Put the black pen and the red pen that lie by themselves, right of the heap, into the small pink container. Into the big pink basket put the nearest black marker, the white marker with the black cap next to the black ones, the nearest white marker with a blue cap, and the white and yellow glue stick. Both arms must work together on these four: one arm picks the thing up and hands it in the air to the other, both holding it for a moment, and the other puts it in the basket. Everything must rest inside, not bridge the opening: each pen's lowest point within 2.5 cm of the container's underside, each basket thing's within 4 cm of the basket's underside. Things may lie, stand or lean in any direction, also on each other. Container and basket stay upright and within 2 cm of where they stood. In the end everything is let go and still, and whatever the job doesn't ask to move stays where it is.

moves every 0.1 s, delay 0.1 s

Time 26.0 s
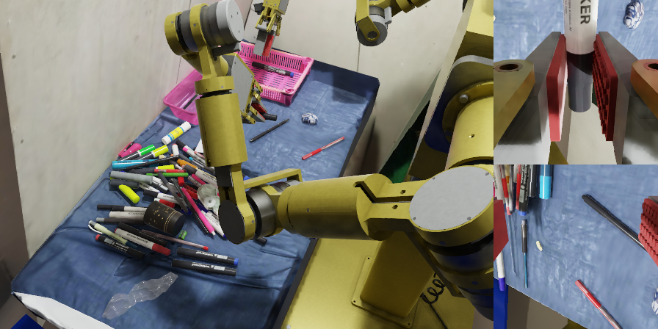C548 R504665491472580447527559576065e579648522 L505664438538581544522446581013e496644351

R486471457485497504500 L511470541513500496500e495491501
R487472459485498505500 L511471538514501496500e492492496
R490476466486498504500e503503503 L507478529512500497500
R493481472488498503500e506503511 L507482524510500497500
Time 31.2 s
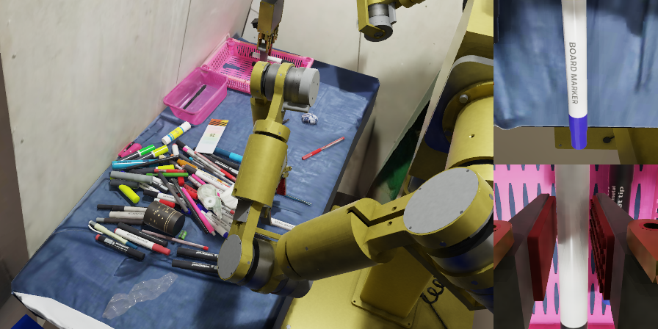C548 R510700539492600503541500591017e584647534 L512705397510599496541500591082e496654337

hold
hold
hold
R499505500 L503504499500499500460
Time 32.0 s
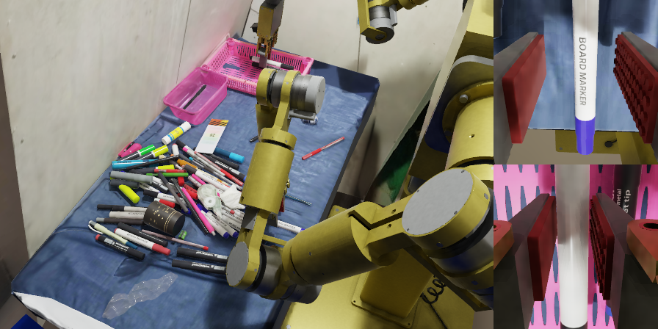C548 R510704539492600503541501591017e585649534 L514707395509600495539501592034e500659336

R500513500e503500505 L505510498500498500500
R500511500e504500506 L503510499e515513501
R501509502 L502509499e517514503
R500508500 L503508500
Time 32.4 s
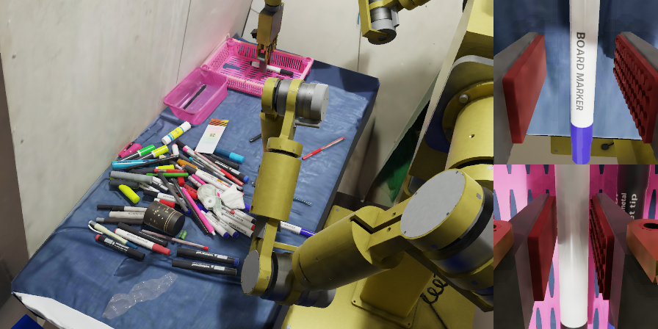C548 R510709539493600503541500591017e586650535 L515711395508600496537501593035e505665336

R501507500 L501507500
R501505500 L501505500e512508503
R500504500 L501504500e514510505
R500502500500500500514 L502502501500500499473
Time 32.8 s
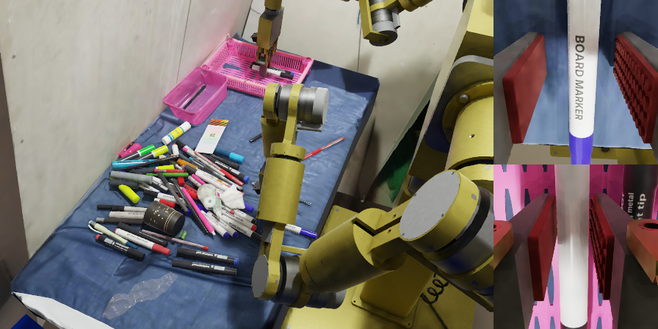C548 R510712539493600503541500591017e587651535 L516714395509600496537500593035e509668336

R500500500500500500509 L500500500500500499473
R500500500500500500507 L500500500500500500482
hold
hold
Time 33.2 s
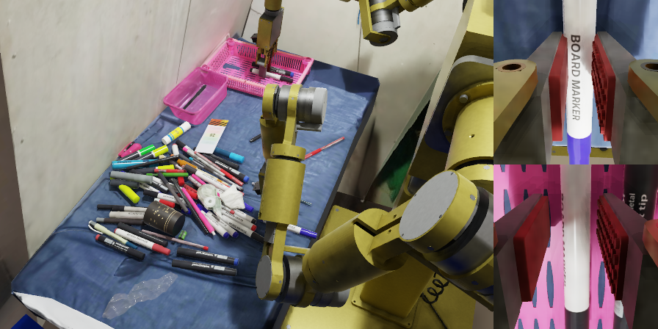C548 R510713539493600503541500591024e587651535 L516714395509600496537500593012e510669337

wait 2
L500500500500500500505
R500490500 L499490501
R500480499 L498479503
R500471493498500501500e496489507 L491470514502500499500
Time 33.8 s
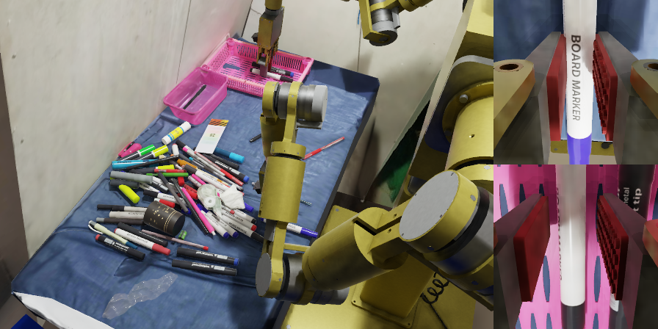C548 R511711539494600504541499591024e587650535 L516712395509599495537501593013e510667339

R501465487496499502500e497489507 L484464524504500498500
R503465479493499504540 L480463531507500498500
R503467469490500505540 L477464535510500497500
R503468462488499506532 L478466537512499496500
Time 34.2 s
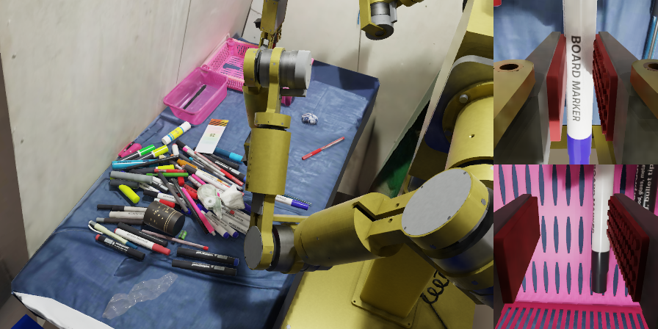C548 R512696532490599495541509591045e585647536 L509697406513599504537492592013e505659346

R504469456486499507513 L480467538513498496500e479474501
R503469454486499507500 L481467538513499495500e478474498
R502470454486499507500 L480468536513499495500
R501470454485499507500 L484469538513499495500
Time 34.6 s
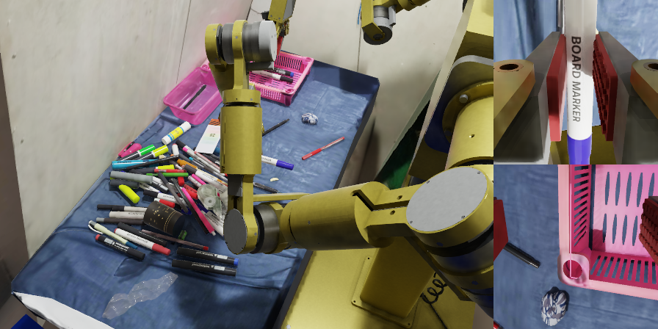C548 R513682513480595475538531587066e585650532 L501683423520595523535471589013e497649348

R500471454485499507500 L487469539513499495500
R498470453486499507500 L490468539513499495500e489482500
R497470453486499507500 L492468539513499495500e488481498
R495470454485499507500e500506488 L494469539513499496500
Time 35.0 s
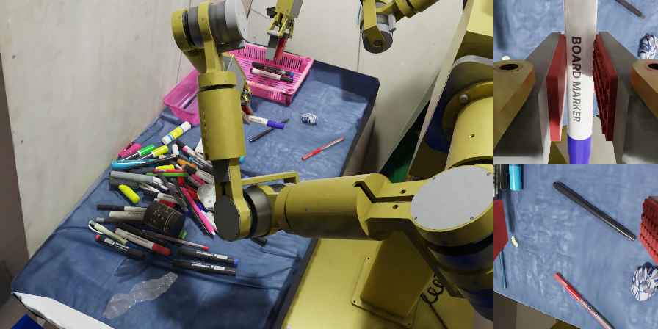C548 R513669493471584454532553578066e583654524 L496669440527586543530450581013e494642350

R494471454485499506500e502506493 L498469540513499495500
R494473458486499506500 L502471538513499495500
R492474460486499507500 L504472536514499495500e496494498
R492478467487499506500e506509497 L506477529512500495500e494496493
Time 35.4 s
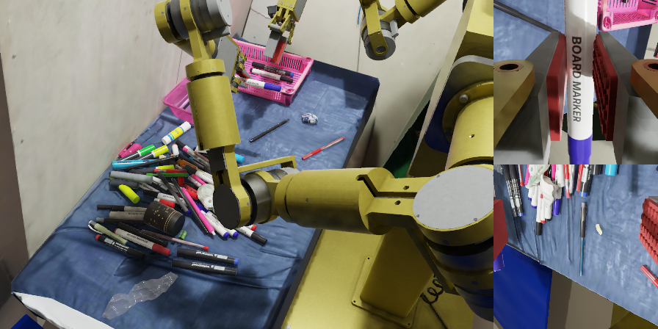C548 R510656473464569437525572564066e584657518 L495655458532573560525432569013e494639353

R493482474489499505500e509508506 L504484521509500497500
R496491484493500503500 L504488515507500498500
R497494489495500502500 L503492510505500498500
R499497495498500501460e504501508 L502497505e495498493
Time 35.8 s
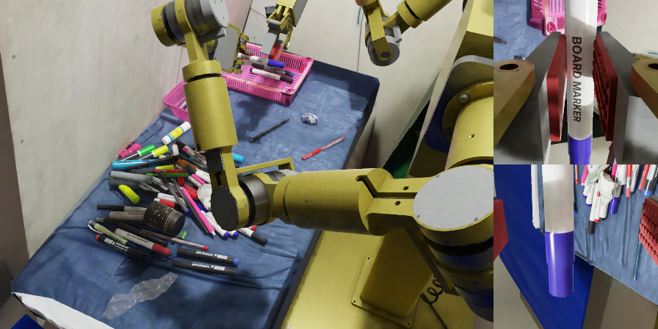C548 R508650463461556427519583553066e586660517 L497648466535563569522423559013e493638352

R500499499499500500460e503499511 Le493496493
R500501501500500500460 L499502498
R500500500500500500473
R500500500500500500492
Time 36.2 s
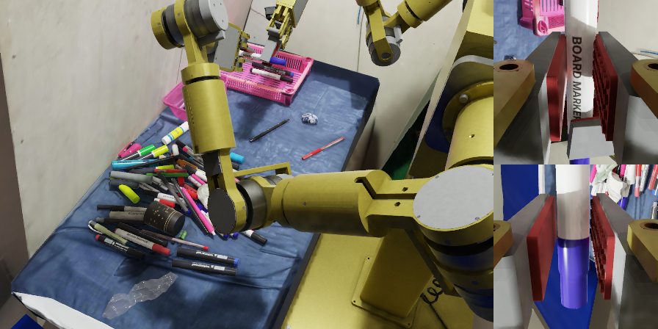C548 R507649462460554426519584551017e587661518 L497648467536561570521421558013e492638351

R500500500500500500492
R500500500500500500492
hold
hold
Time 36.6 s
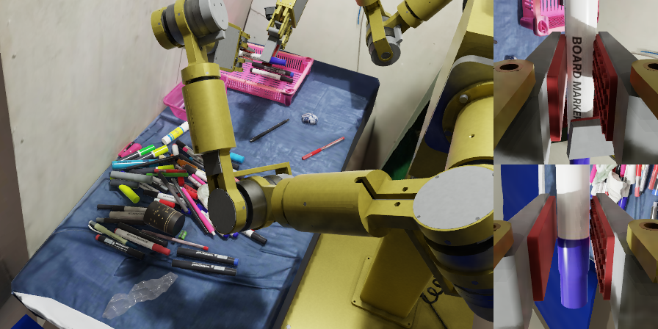C548 R507649462460554426519584551017e587661518 L497648467536561570521421558013e492638351

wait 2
L499499500500500500540
L499499499500500500540
L496494493500500500540
L493489487500500500540e488490486
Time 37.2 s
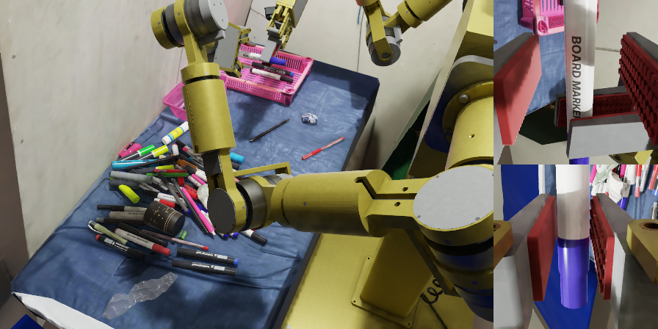C548 R507649462460554426519584551017e587661518 L497648467536562570521421558047e492638350

L495492492500499500530e490492488
L497499497499499500518
L500500500500500500506
hold
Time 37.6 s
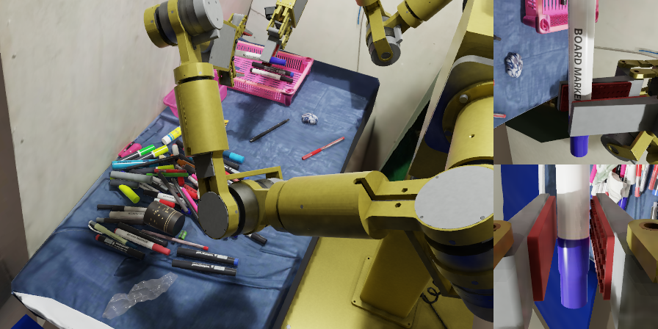C548 R507649462460554426519584551017e587661518 L496645464536562570520421559082e489636347

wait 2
R498508505503500499490e499498502
R494531520511501496490e499497506
R493557540520503493490e500497510
R496574559528504490490e502496513
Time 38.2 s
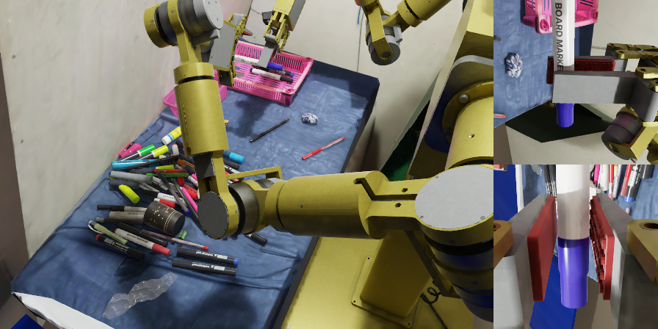C548 R506659468462564433523576560017e587660520 L496645464536561570520421559082e489636347

R503579577533504487490e501495515
R513572589535503486490e502494516
R521559592534503485490e502495515
R524541586530503486490e502495513
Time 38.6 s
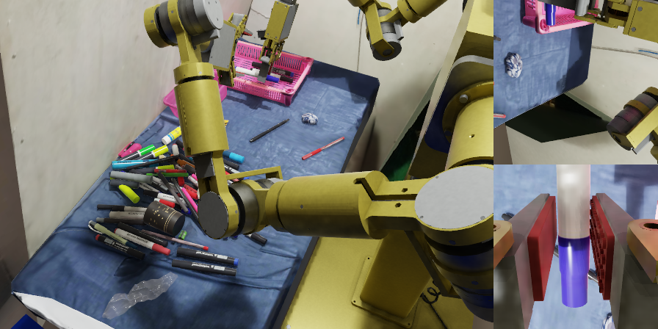C548 R509691503475594476537532587017e587658526 L496645464536561570520421559082e489636347

R522525569523502489490e502496510
R514511541513501493490e501498506
R506503514505500497490e500499503
R501500502
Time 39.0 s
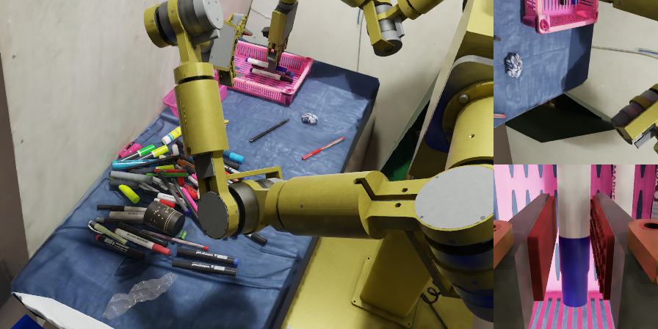C548 R516700527488599505541501591017e588656530 L496645464536561570520421559082e489636347

hold
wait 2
L497506502498498500500e500498502
L489522508493493499500e501497505
L480541514487487498500e503495511
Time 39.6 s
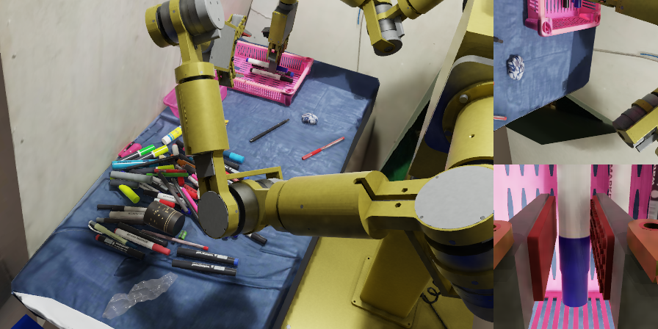C548 R516701527488599505541500591017e588656530 L494648465534563570518423561082e490635348

L471557515483482498500e504494515
L463568512481478501500e506493517
L456572507480475505500e507493519
L451567501482474508500e508492520
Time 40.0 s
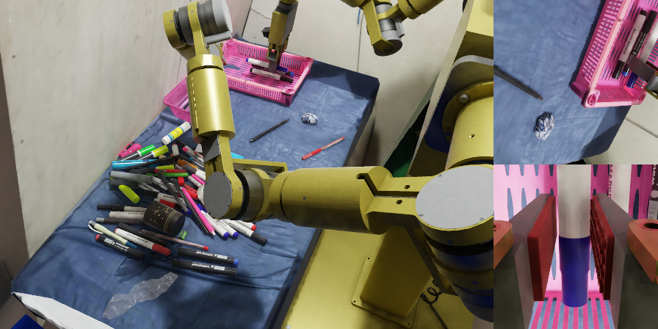C548 R516701527488599505541500591017e588656530 L479674470513580558494442581082e491633354

L448556495485476511500e508492519
L449543491488479513500e508492518
L455530490491483513500e508493515
L465518492494489511500e506494512
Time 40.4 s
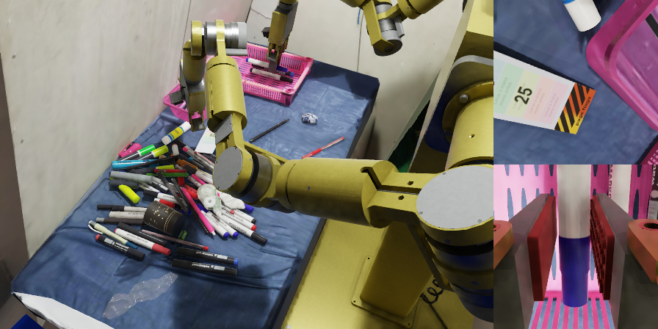C548 R516701527488599505541500591017e588656530 L456696467481590539471457586082e495630361

L479508495497494507500e504497507
L493502499499498502500e502499503
hold
hold
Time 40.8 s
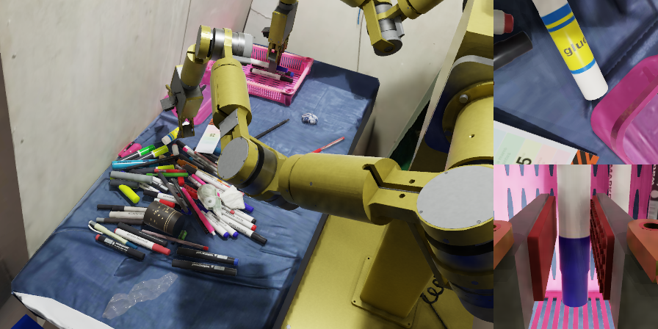C548 R516700527488599505541500591017e588656530 L449700465470590533468458585082e496628364

hold
hold
R500502500 L502502502502496498460
R500503500499500501490 L504504504503493495460
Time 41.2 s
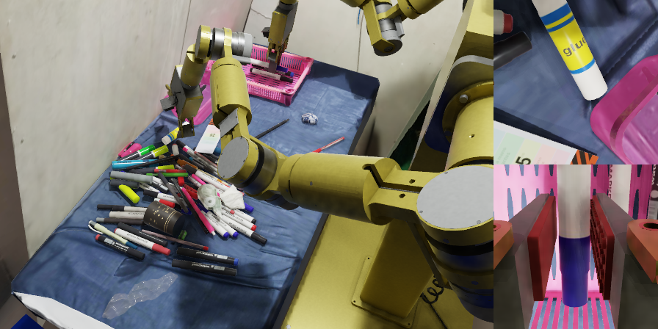C548 R516700527488599505541500591017e588656530 L449699466470590533466458584078e497629365

R500504500 L504505505503493494464
R501504500 L504504505504492495484e508507505
R501504499 L504505505504492495500e508509504
R500504499 L506507506504492494505
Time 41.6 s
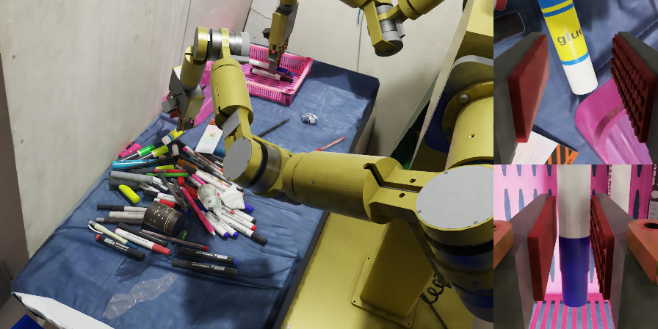C548 R516702528488599505541500591017e589657530 L450701468473590535454456577034e498630366

R500503500 L504506505503492494500
R501503500 L503506505503493494500
R501504500 L502505505504493495500
R501504500 L501506504504492495500
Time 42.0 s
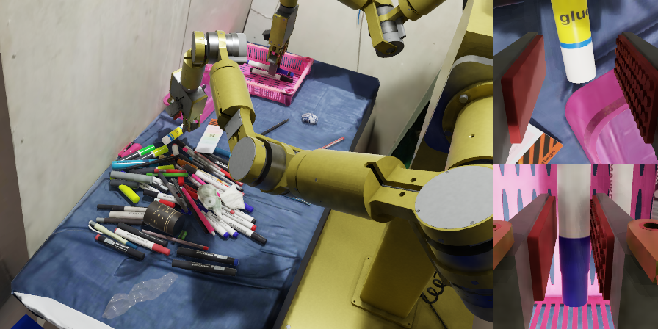C548 R517703528488599505541501591017e589657530 L452704470477590537441457568036e500631368

R500504500 L501508504504492494500
R500504500 L500507504503492494500
R501504499 L500507503503492494500e498495500
R501504499 L500507503504493495500e496497498
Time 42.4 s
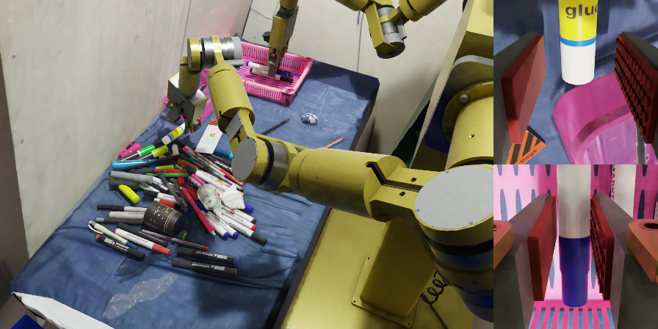C548 R517705528488599505541501591017e590658530 L452707472480590539429459558036e501631368

R500503500 L497507501502496498500
R500503500 L498506502
R500504500 L499505502
R501504500 L500504502
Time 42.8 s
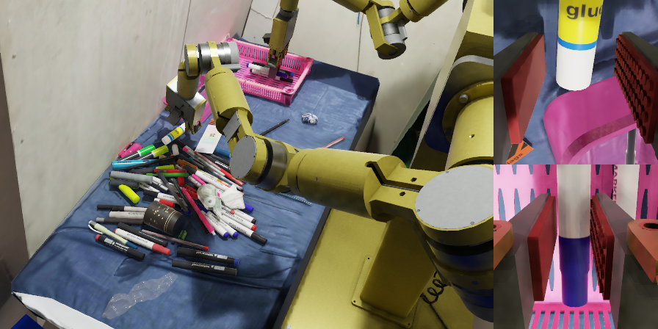C548 R516706527487599505541501591017e591659530 L451710473481589541425460553036e501631368

R501504500 L500503502
R500504499 L500503501
R500503499 L500503501
R501503500 L500502501e500494503
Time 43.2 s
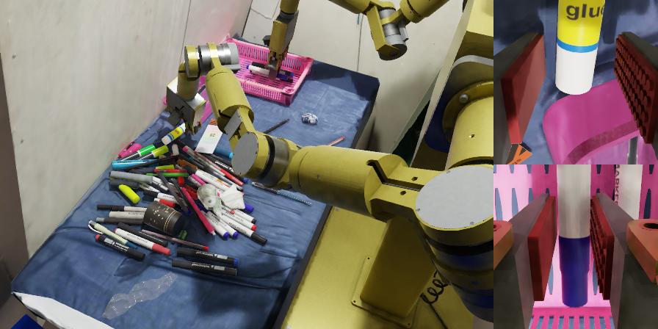C548 R517707527487599505541501591017e591660530 L451711474481589541425460553036e501630369

R501504500 L500501501
R500504500 L499501501
R500504500 L500502501
R501504499 L500502501
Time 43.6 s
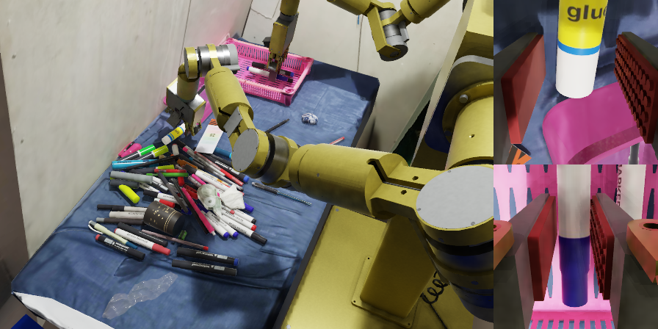C548 R517709527487599505541501591017e592660530 L451712474481589541425460552036e501629370

R501504499
R500503500 L500501501
R500503500 L500502501
R501504500 L500502501
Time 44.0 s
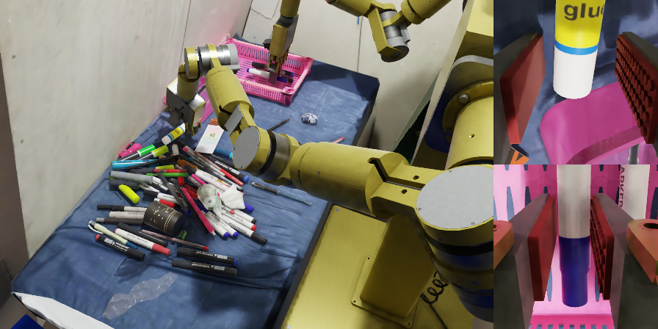C548 R517710527487599505541501591017e593661530 L451712474481589541425460553036e502628371

R501504500
R500500500
R500500500
hold
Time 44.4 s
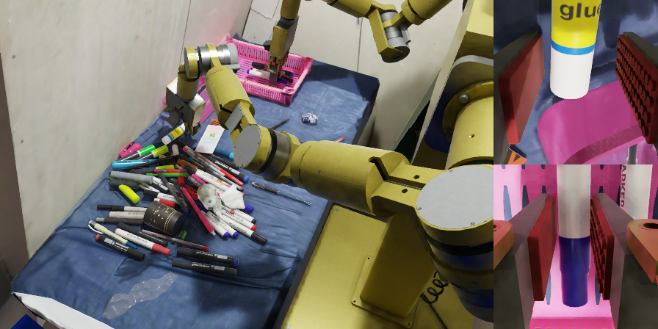C548 R517711527487599505541501591017e593661530 L450712475480589541425459553037e502628371

hold
R500501500 L500500500500500500490
R500503500 L500500500500500500490
R500503500 L500501500500500500482
R500503500 L500501501500500500491
R500502500501500500514 L500500500500500500493
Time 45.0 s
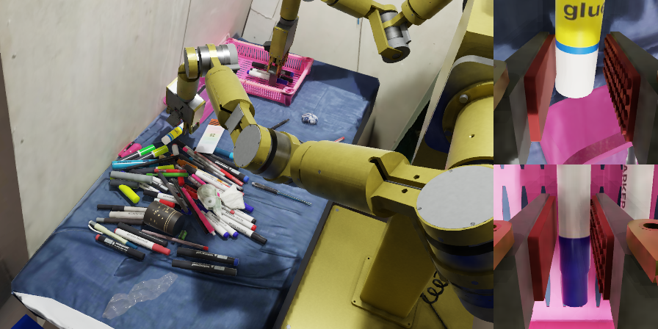C548 R517712527487599505541501591017e593662530 L450712475480589541425459553024e502628371

R501501500501500500509 L500500500500500500493
R501500500500500500507 L500501500500500500493
hold
hold
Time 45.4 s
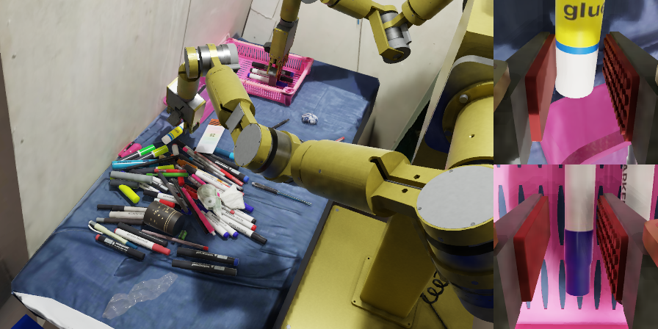C548 R517713527488599506541500591024e593662530 L450712475480589541426459553024e502627371

hold
R499493500 L499492498
R499486499 L499485495
R496477498498500501500 L503476491501503500490
R494472496496499502500 L508471487502505501490
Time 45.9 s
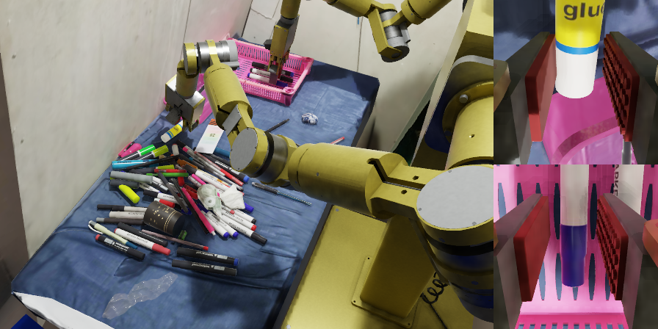C548 R518709528488599506541500591024e592660530 L451708473481589541426459553024e500629368

R487470493493499503540 L513471485504508502504
R482471490491499504540 L519471486505511502500
R479473486490499505532 L522474487506513502490
R476474482488498506513 L524475489507516502490
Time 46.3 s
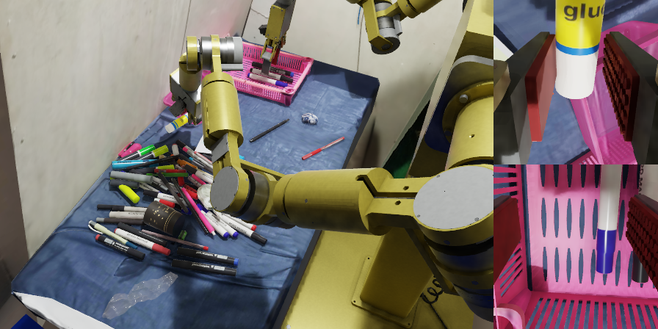C548 R512697524483598494539512591059e587655530 L458695468485586549435454561024e493636354

R475475480487498506500 L524477491507516502490e496516477
R476477479487499505500 L524477493507516503504e499514481
R476477477487498505500 L525478495507516502500
R477477475487498506500 L524478496506516502490
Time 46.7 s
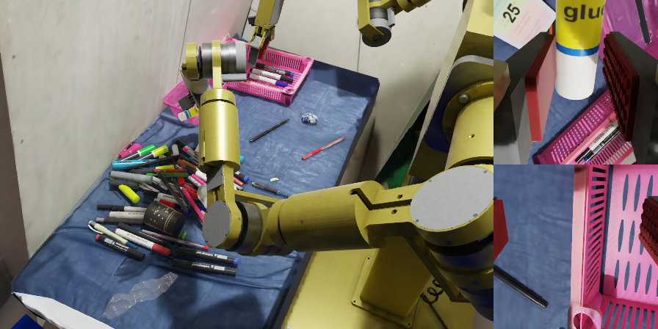C548 R501687514476594474535533588066e582649529 L470684465497580560454445570024e490642344

R479478474487499506500 L523478497507516503490
R480478473487498506500e497493502 L523477498507516503490
R482478472487498506500e498494504 L523478500507515502490
R484479473488498505500 L523478504507515502504
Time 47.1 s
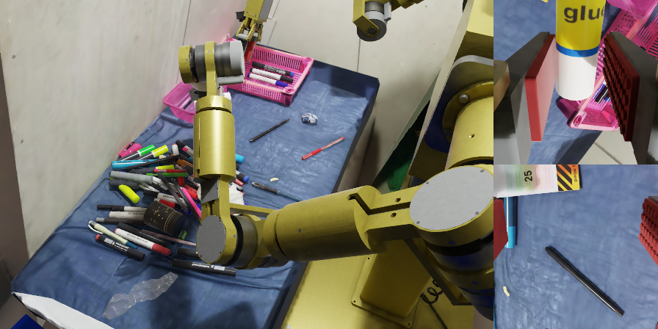C548 R492677501469583455528554580066e580646527 L481675464511573567475436573024e489642339

R485478471487498505500 L521477509507516502490
R486477470487499506500 L519477514507516503493
R488479471487499506500 L515478516507516503493
R490481471487498505500e504504503 L512479518507516502493
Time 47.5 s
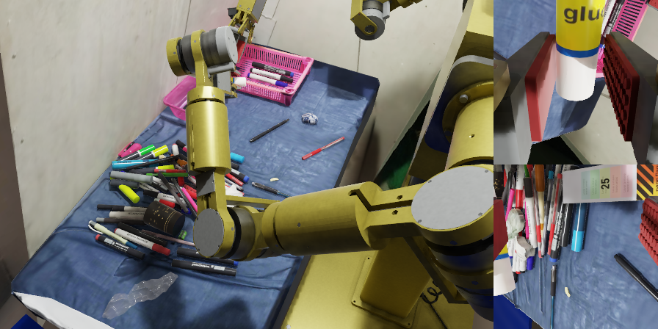C548 R485667489463570439521570568066e579646525 L490666468525566570496428569024e488639341

R493484476489498505500e506504507 L508482516506514501490
R496489484491498504500 L506485514505512501490
R497493488493499503500 L503489510503508501504
R498495492495500502500 L502492507502505501500
